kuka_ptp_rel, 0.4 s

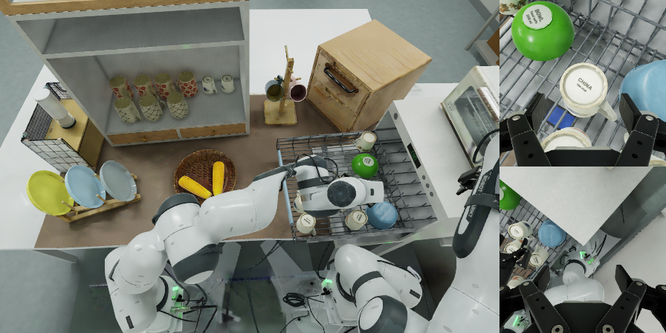R joints -34 -46 -10 -115 -9 69 4, 137 -585 431, -1 0 -100, -73 -68 1, 88. L joints -68 30 -6 -86 25 153 -33, 298 -415 185, 36 -53 -77, -83 -56 -1, 77. Camera -89 18 1090, 49 -2 -87, -5 -100 0

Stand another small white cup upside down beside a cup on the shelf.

R: GRIP(88.0)
L: PTP_REL {A1 0.05, A2 2.97, A3 0.02, A4 2.84, A5 0.23, A6 0.16, A7 0.14}
L: GRIP(75.8)
